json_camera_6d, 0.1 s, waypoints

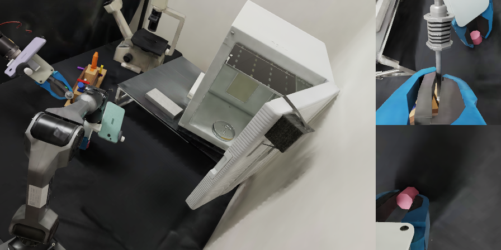R -404 69 995, -37 56 74, -1 79 -61, 26. L -452 -112 955, 57 60 56, -57 78 -26, 5. Camera 867, 37 -66 -66
{"right": {"position": [-0.404, 0.069, 0.995], "rotation": [0.929, 0.234, 0.287, -0.011, 0.792, -0.611], "gripper": 0.026}, "left": {"position": [-0.452, -0.112, 0.955], "rotation": [0.594, 0.173, -0.785, -0.569, 0.781, -0.258], "gripper": 0.005}}

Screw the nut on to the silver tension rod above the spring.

{"right": {"position": [-0.401, 0.068, 0.999], "rotation": [0.929, 0.244, 0.278, -0.027, 0.795, -0.606], "gripper": 0.009}, "left": {"position": [-0.452, -0.111, 0.956], "rotation": [0.594, 0.174, -0.785, -0.568, 0.782, -0.256], "gripper": 0.000}}
